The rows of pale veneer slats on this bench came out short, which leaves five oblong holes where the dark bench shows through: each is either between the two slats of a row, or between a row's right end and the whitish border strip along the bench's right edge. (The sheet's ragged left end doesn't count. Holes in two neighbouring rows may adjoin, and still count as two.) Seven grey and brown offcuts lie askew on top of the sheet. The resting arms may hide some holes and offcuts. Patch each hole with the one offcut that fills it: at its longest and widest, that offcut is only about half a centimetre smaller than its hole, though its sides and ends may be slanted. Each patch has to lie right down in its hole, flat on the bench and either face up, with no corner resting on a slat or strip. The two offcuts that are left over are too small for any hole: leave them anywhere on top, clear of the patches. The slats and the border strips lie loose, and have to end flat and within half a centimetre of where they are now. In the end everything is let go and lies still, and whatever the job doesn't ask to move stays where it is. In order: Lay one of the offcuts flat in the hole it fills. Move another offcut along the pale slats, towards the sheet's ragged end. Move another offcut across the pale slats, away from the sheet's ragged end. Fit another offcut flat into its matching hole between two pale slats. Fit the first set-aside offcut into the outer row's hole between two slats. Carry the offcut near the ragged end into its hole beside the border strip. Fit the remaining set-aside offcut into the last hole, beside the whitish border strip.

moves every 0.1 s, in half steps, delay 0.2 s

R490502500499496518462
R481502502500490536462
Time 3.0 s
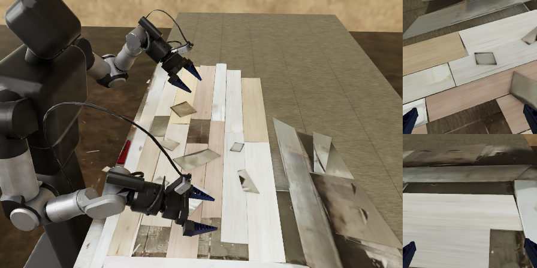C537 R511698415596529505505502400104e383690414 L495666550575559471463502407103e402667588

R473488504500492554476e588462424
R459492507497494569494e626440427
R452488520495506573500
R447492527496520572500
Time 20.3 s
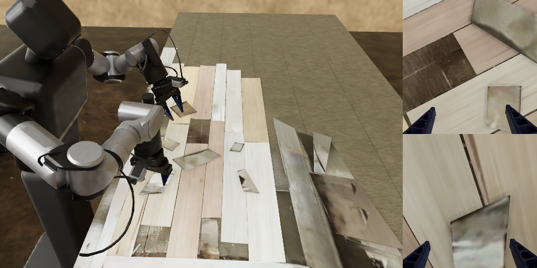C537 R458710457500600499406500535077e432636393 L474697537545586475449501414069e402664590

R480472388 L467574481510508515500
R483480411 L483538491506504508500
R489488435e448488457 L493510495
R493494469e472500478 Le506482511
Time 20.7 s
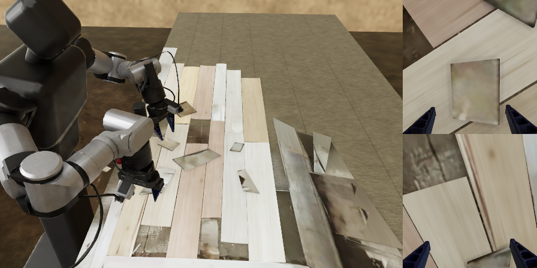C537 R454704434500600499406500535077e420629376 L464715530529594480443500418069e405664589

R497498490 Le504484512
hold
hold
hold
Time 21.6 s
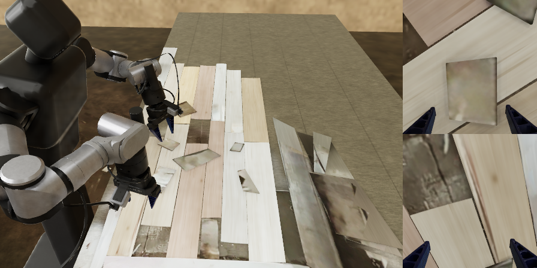C537 R453703428500600499406500535077e414628371 L465716530528594481443500418069e407663589

L508524491
L503522495e501498502
L500518497e499494506
L501512502
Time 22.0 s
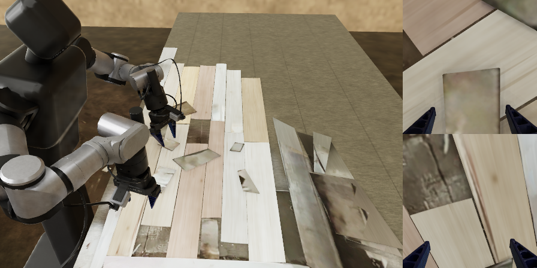C537 R453703428500600499406500535077e414628371 L466721528528594481443500418069e407665588

L501508502
hold
L498504501
L498504501
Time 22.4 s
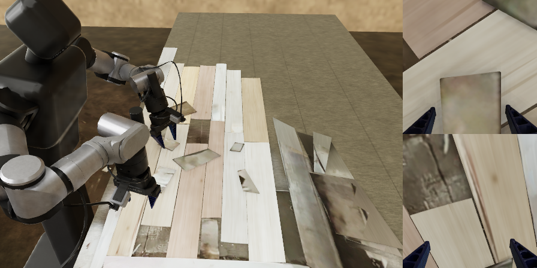C537 R453703428500600499406500535077e414628371 L467722528528594480442500418069e407664588

L498504501
L498504501
L498504501
L498504501
L498504501
L498500501
L498498501
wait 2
L498498501500498500479
L498498501500498500479
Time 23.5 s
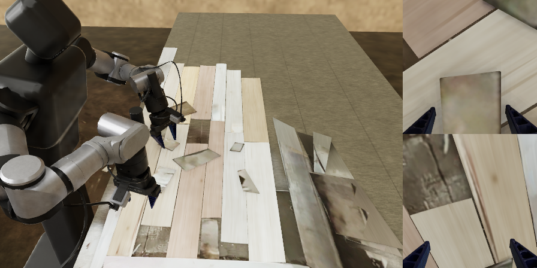C537 R453703428500600499406500535077e414628371 L466722528528594480442500418069e407664588

L500498500499500498489
L500500500500500500494
L500500500500500500494
L500500500500500500494
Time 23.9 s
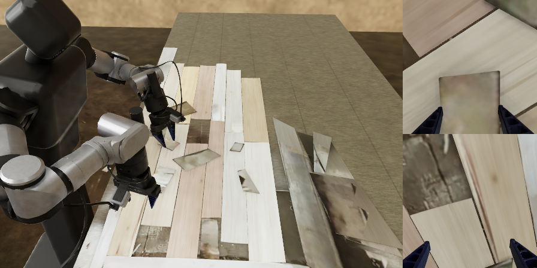C537 R453703428500600499406500535077e414628371 L466722528528594481443500418055e407664588

L500500500500500500504
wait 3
L506476485500496500500
L512454470500494500500
L532446425499488498500
L544454395499480498500
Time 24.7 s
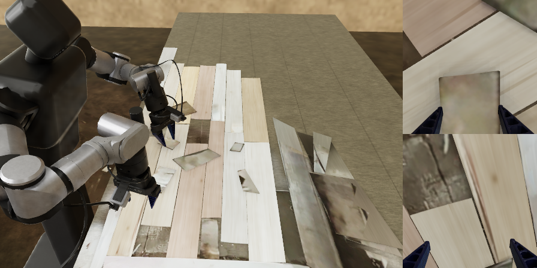C537 R453703428500600499406500535077e414628371 L467719527528594482445500416055e411664585

L552466379499478498500e609488400
L553480381500478500500e600474397
L554494382502478499500
L550502380502476499500
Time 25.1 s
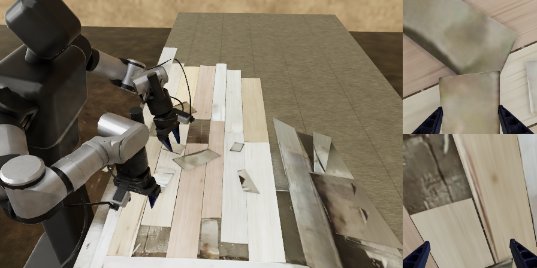C537 R453703428500600499406500535077e414628371 L476711505531594485459499409055e428664568

L548516384503476500500e552472379
L550526386501476502500e540462381
L541534416503482500500
L528540442502486499500
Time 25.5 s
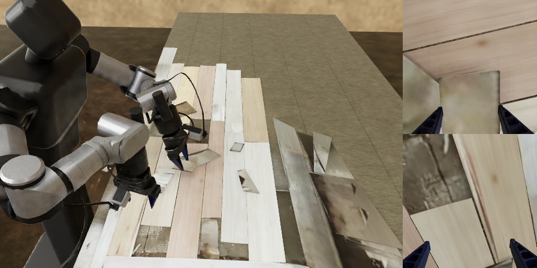C537 R453703428500600499406500535077e414628371 L488714477533594492478499402055e441661542

L516538472502492499500
L506530488e506488488
L503516497e507486499
L505502503
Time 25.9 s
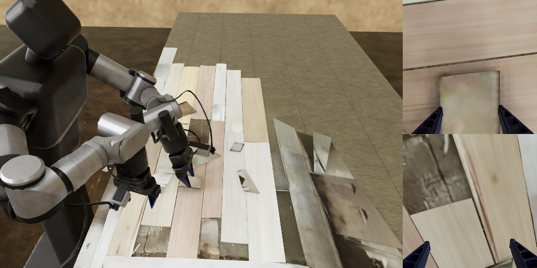C537 R453703428500600499406500535077e414628371 L491721468534594494484499401055e442659531

hold
hold
L501500502500498500514
L501500502500498500507
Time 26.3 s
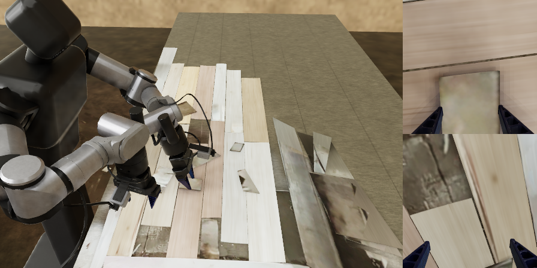C537 R453703428500600499406500535077e414628371 L491722469534594494484500401055e443658531

hold
hold
hold
hold
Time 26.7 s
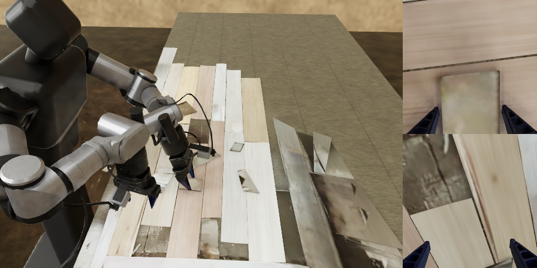C537 R453703428500600499406500535077e414628371 L491721469534594494484500401062e443657531

hold
L502474509500496503500
L504450517501492504500
L513430546500476510523
L516426572499464518523
L525436592498454522512e527438537
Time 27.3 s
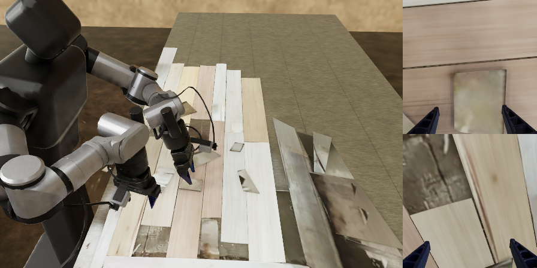C537 R453703428500600499406500535077e414628371 L492715473531595497490500400067e445654532

L525448598497450525500e524436542
L529460610497448525500
L524470606493448526500
L519492585492458519500
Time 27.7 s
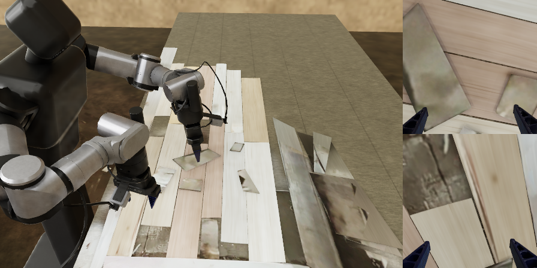C537 R453703428500600499406500535077e414628371 L496703492514599503523500403084e449644539

L514510556493470513500
L504512525495486507500e501486517
L500506510e503486513
hold
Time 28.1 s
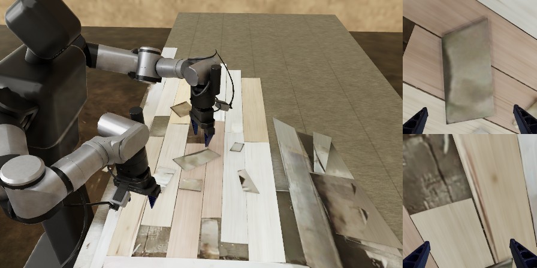C537 R453703428500600499406500535077e414628371 L499701507501600500548500412084e450640544

hold
hold
hold
L496520495
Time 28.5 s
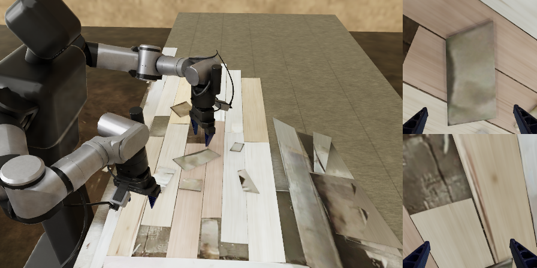C537 R453703428500600499406500535077e414628371 L499702508500600500549500413084e450639546

L493540495
L485570494
L484586493
L485574494e493522498
L492554496e497508497
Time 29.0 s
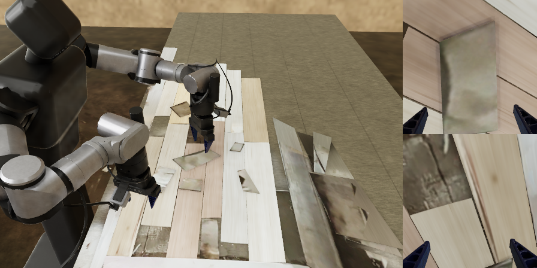C537 R453703428500600499406500535077e414628371 L498714506501600500549499413084e449643546

L499534506
L497522503
L497514500
L499510498
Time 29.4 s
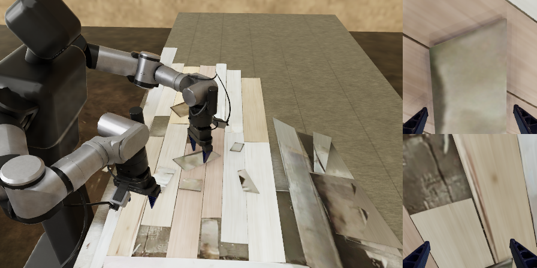C537 R453703428500600499406500535077e414628371 L497721506501600500549500413084e448646546

L500508500
L497504500
L497504500
L497504500
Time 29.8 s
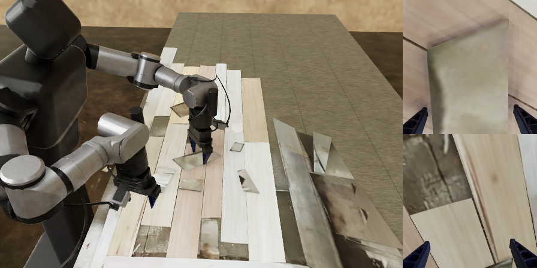C537 R453703428500600499406500535077e414628371 L497723506501600500549500413084e448647546

L497504500
L497504500
L498504501
L498504501
L497500500
L497498500
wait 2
L498498501500500503480
L498498501500500503480
L502498499500500500489
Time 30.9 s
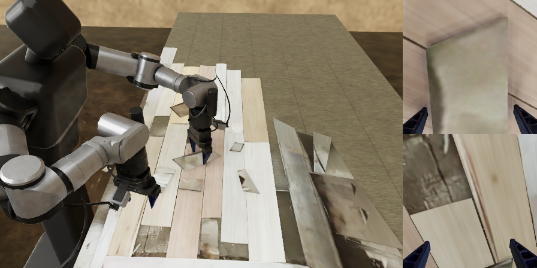C537 R453703428500600499406500535077e414628371 L497722506500600500549500413080e448647546

L500500497500500500493
L502500499500500500493
L500500500500500500493
hold
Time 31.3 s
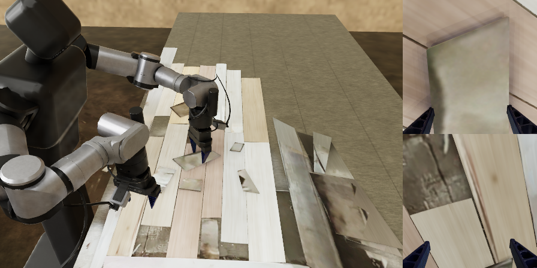C537 R453703428500600499406500535077e414628371 L497722506500600500549500413072e448646546

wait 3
L500476516500492500490
L501452530500484500490
L503450574500462500504
L501460607500442500500
L500482628500434500490
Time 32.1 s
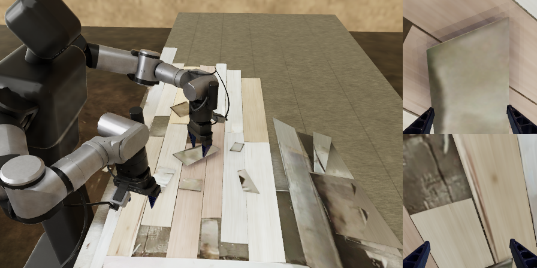C537 R453703428500600499406500535077e414628371 L497715513500600500562500421072e447644553

L499494624500434500490
L499506627500432500504e464486580
L499512627500432500500e462484571
L497520602501450502490
